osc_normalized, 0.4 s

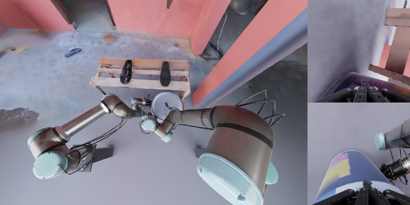R 309 8 312, 36 -9 -93, 73 64 22, 1. L 540 -31 52, 3 -89 -46, 28 -43 86, 0. Camera 104 4 1178, 38 1 -92, 1 -100 -1

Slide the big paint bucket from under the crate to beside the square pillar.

[-0.078, -0.071, 0.008, 0.002, 0.001, 0.102, 1.00, -0.064, 0.015, 0.005, 0.004, 0.010, 0.103, 1.00]
